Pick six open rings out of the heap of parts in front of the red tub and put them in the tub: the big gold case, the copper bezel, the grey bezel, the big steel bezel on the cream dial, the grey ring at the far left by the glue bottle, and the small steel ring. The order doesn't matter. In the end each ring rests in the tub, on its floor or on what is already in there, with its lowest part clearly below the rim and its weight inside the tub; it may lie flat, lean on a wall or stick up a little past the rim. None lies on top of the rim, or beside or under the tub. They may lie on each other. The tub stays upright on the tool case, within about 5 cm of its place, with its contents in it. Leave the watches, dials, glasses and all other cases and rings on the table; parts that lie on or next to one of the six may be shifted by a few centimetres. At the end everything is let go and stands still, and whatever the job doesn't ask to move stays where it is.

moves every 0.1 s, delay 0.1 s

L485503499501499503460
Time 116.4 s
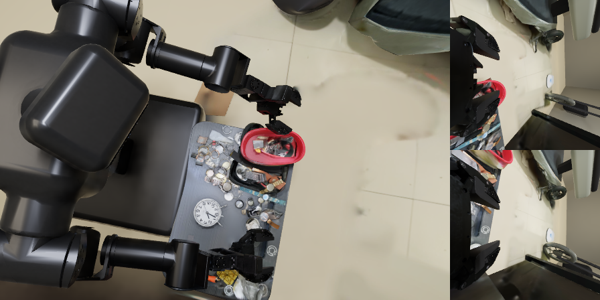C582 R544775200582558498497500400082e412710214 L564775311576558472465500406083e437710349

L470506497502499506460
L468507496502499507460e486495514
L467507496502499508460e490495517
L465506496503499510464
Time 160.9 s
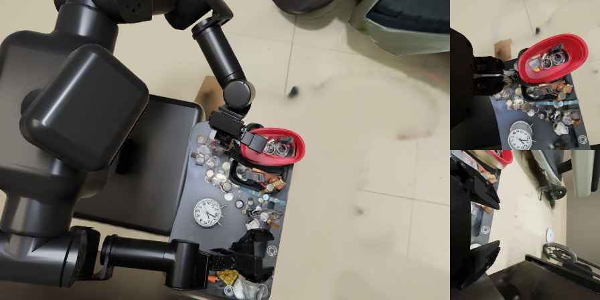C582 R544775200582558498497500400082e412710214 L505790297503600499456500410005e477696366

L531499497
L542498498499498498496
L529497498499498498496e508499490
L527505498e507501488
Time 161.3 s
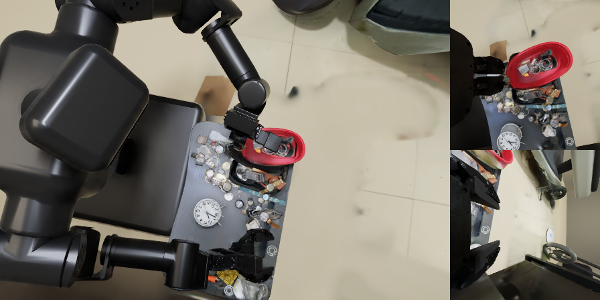C582 R544775200582558498497500400082e412710214 L516789296504600498458500409005e482694362

L526512496499499499496
L530512498
L524509499500499498496
L516511498
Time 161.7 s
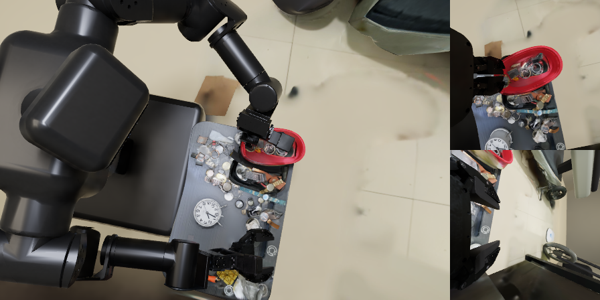C582 R544775200582558498497500400082e412710214 L526793296506600497459500409005e486694357

L510512498
L507511498
L507509499
L506508498
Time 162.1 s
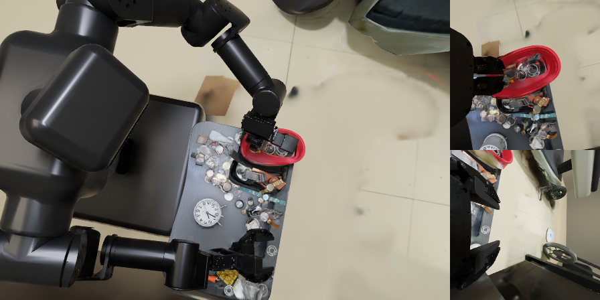C582 R544775200582558498497500400082e412710214 L529798296506600497460500409005e488694353

L505507498
L505506498
L506506499
L506505499
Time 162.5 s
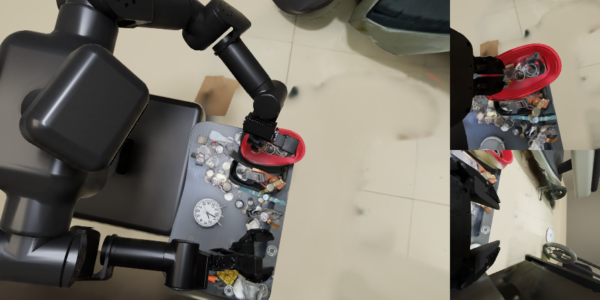C582 R544775200582558498497500400082e412710214 L530801296506600498460500409005e489694351

L504503499
L502500498
L502499498
L502499498
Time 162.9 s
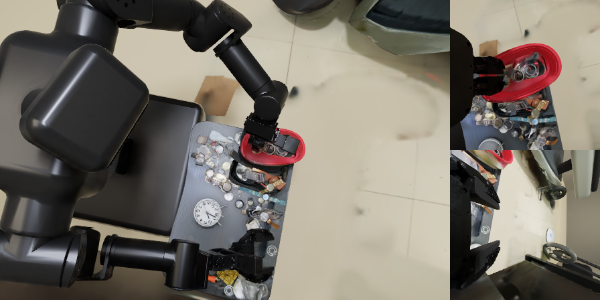C582 R544775200582558498497500400082e412710214 L531802296506600498460500409005e489694350

L502499498
L502499498
L502500499
hold
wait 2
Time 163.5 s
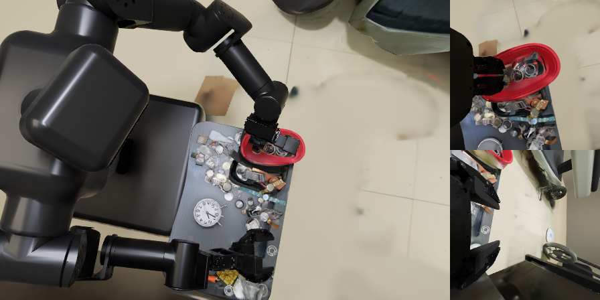C582 R544775200582558498497500400082e412710214 L532802295506600497460500408005e489694350

hold
L500499500500499500514
L500499500500499500509
L491482499500497500507
L481466499500494501500
L471471494499489502500
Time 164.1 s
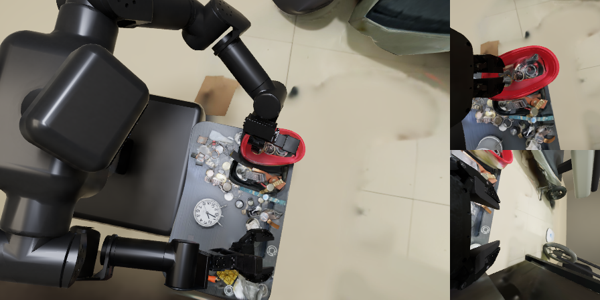C582 R544775200582558498497500400082e412710214 L530797295507600499463501407012e487695352

L466484492499485502500
L469493493499488502500
L470498493499486502500
L469499493500482502500
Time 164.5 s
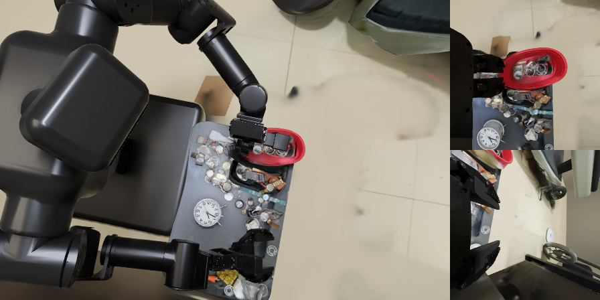C582 R544775200582558498497500400082e412710214 L519790292506600499480500402012e477699358

L461503490500481503500
L462505488499481503500
L463510489499480503500
L464514490500480503500
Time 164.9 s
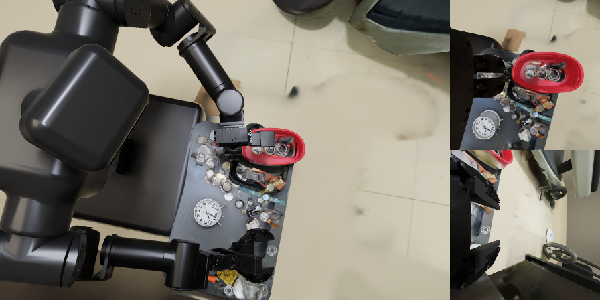C582 R544775200582558498497500400082e412710214 L507792288504600499507499400012e465704358

L465520491500482503500
L470522492500485503500
L476521496500488502500
L486512498500493501500
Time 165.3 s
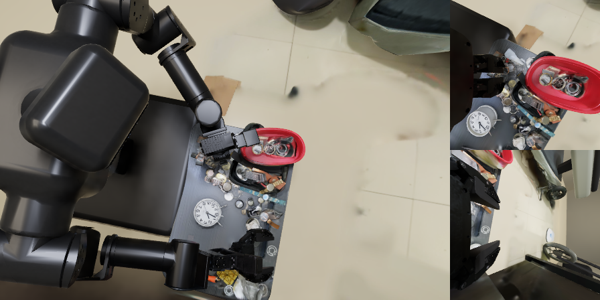C582 R544775200582558498497500400082e412710214 L496799284501600500530499405012e453708354

L491512500501497501500
L494514499500498501500
L493514499
L494511500501498501500
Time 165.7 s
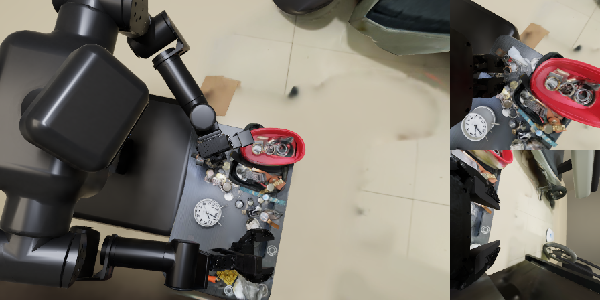C582 R544775200582558498497500400082e412710214 L493804283501600499535499406012e450709352

L495509500
L495508499e504500500
L496508500e504499501
L498507501500499500500
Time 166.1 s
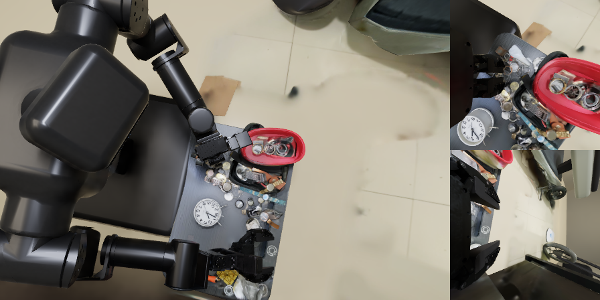C582 R544775200582558498497500400082e412710214 L491808282500600500537500407012e450709350

L498507501
L497505500
L497502501
L498500501
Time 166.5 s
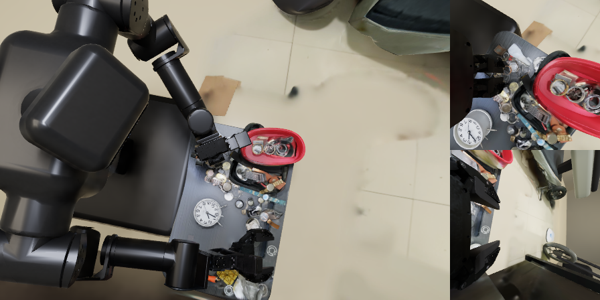C582 R544775200582558498497500400082e412710214 L491810282500600500538500407012e451709350

L498500501
L498500501
L498500501
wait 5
L501506501
L502510501
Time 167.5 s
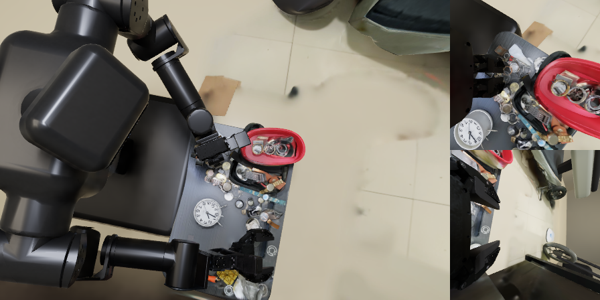C582 R544775200582558498497500400082e412710214 L490810283500600500538500407012e451709350

L503511501
L504508499
L503507500
L503504499
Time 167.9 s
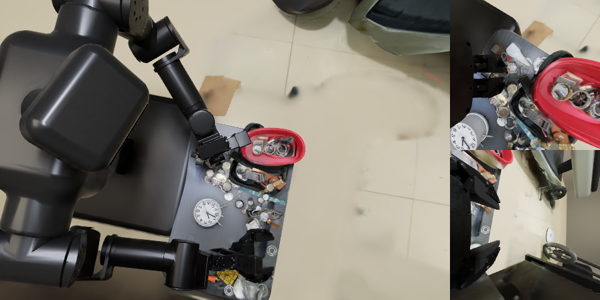C582 R544775200582558498497500400082e412710214 L491814284500600500538500408012e451710349

L502505499
L501506498
L501506498e508499499
L501503498e507499500
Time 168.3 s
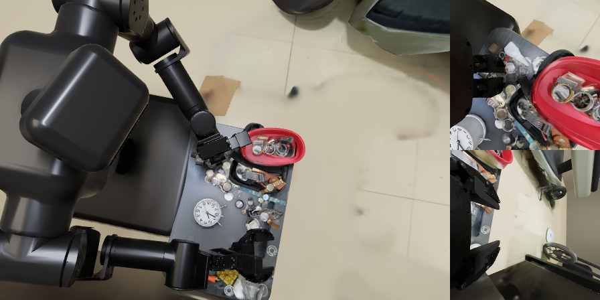C582 R544775200582558498497500400082e412710214 L491816284500600500538500408012e452710348

L502500499
hold
hold
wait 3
L501500500500500500488
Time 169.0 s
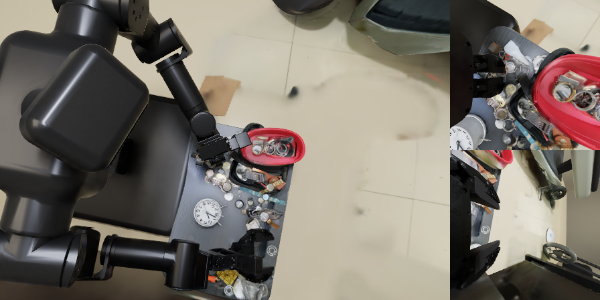C582 R544775200582558498497500400082e412710214 L491817283500600500538500407012e454709348

L501500500500500500488
L500500500500500500492
hold
hold
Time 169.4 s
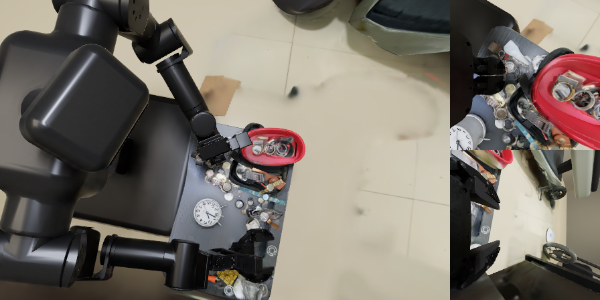C582 R544775200582558498497500400082e412710214 L492816283500600500538500407003e454709348

hold
L500499500
hold
L500493500
L499488500
L500481500
L500476500
L501484500
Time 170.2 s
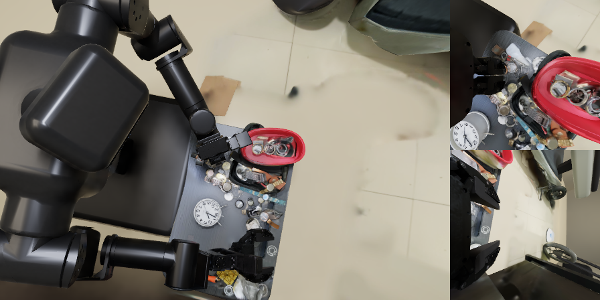C582 R544775200582558498497500400082e412710214 L492811283500600500537500407003e453709350

L500495499
hold
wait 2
L503481501
L507461502500501500498
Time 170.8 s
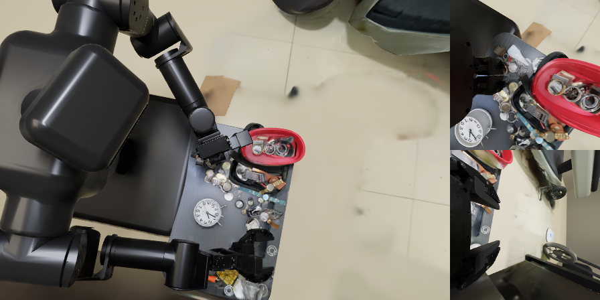C582 R544775200582558498497500400082e412710214 L492807283500600500538500407003e453709352

L525453501500504497498
L536456503500507496498
L544471503500507495498
L544486504500506495498
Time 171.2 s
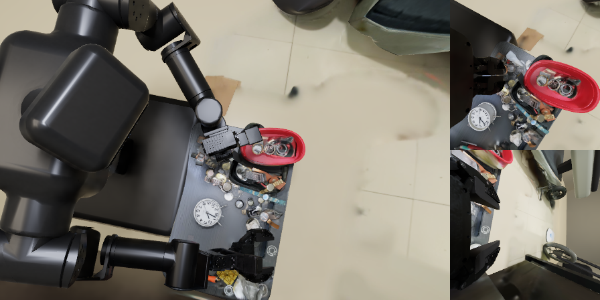C582 R544775200582558498497500400082e412710214 L500791285502600501532500405003e457707356

L540495505501506496498
L530497504501504497498
L531497503500504497498
L534499503500506497498
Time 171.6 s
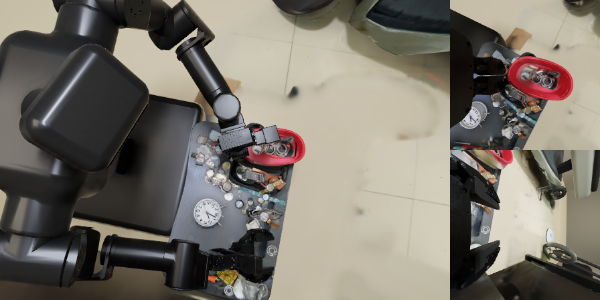C582 R544775200582558498497500400082e412710214 L514789287507600501525500403003e466704356

L541499505501506496498
L530498503501505498498
L528503501501504498498
L531509500500505498498
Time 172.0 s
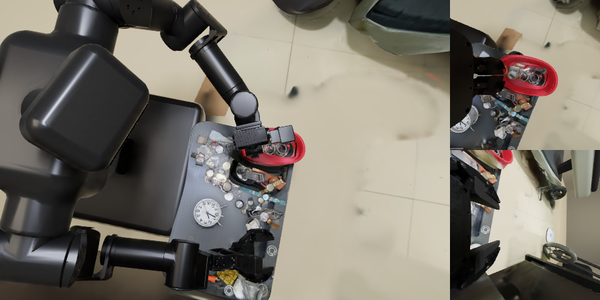C582 R544775200582558498497500400082e412710214 L527789289510599502518500402003e474702355

L533510502501504497498e523490490
L527507503501503498498
L518510500
L511512499
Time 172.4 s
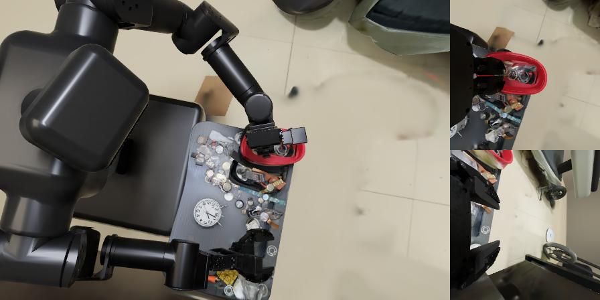C582 R544775200582558498497500400082e412710214 L537794290513599502513500401003e482699351

L507512498
L505509498500501499498
L505507499
L504507499
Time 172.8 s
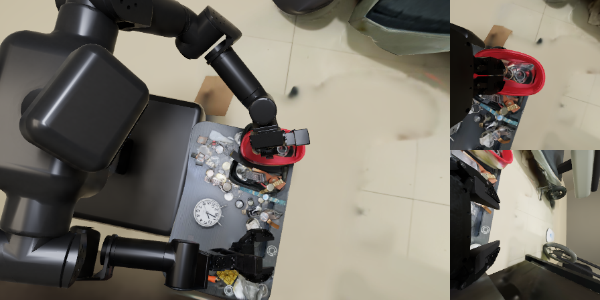C582 R544775200582558498497500400082e412710214 L540798289513599502513500401003e484698347

L505506499
L504506498
L504506499
L503503499
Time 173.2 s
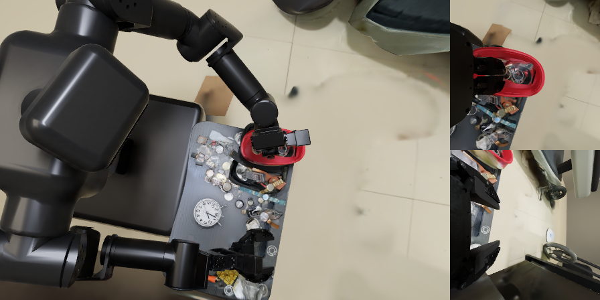C582 R544775200582558498497500400082e412710214 L541801289514599502513500401003e485698345

L502500499
L501499498
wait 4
L500500500500501500514
L500499500500501500507
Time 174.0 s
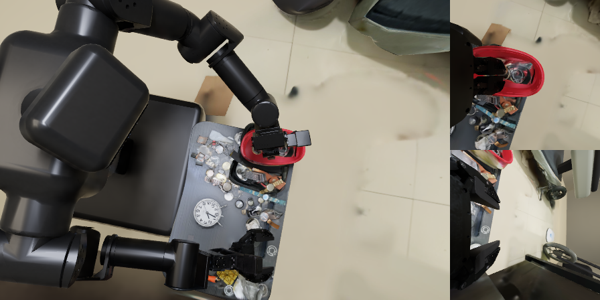C582 R544775200582558498497500400082e412710214 L542802289514599502512500401003e485698345

L491483502500501500500
L483468504501502500500
L472474504500506501500
L466486504500508502500
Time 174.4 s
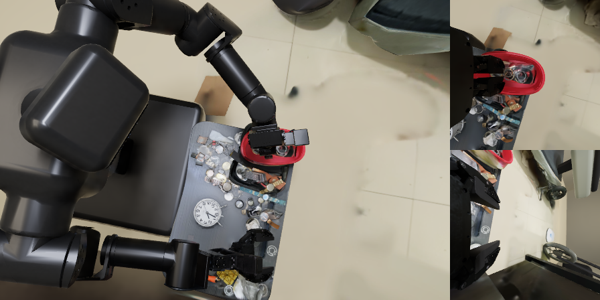C582 R544775200582558498497500400082e412710214 L538794290514599502509501400009e483698351

L461492507502509503500
L474496504501506502500
L474499504501508502500
L468500506502511502500
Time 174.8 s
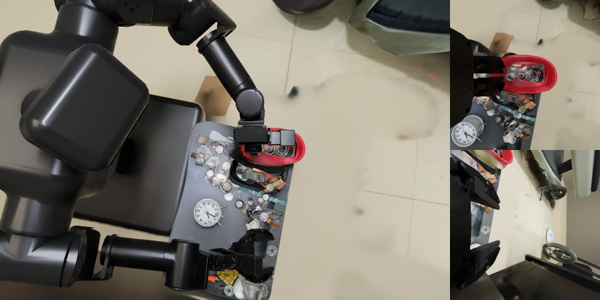C582 R544775200582558498497500400082e412710214 L526790291512599502499502400009e478699358

L461501506502512503500
L461504506502513503500
L462506507502513503500
L464507507502512503500
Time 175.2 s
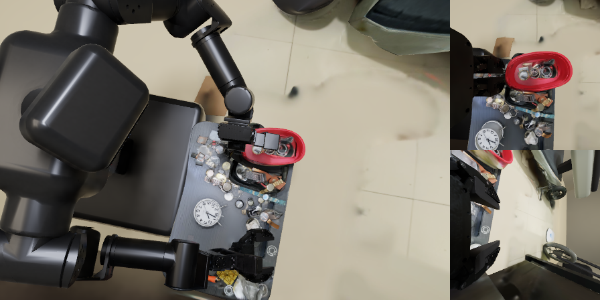C582 R544775200582558498497500400082e412710214 L513791293509600503482504402009e476699362

L465510506502512503500
L465513506502512503500
L463515506502512503500
L464517506502511503500
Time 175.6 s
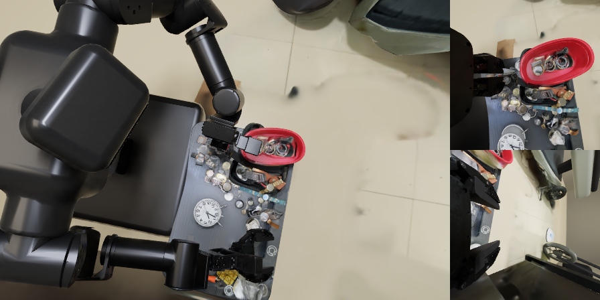C582 R544775200582558498497500400082e412710214 L499795295506600504466506406009e473699364

L467519505502509502500
L471518505502508502500
L475514504501506502500
L484514503500503501500
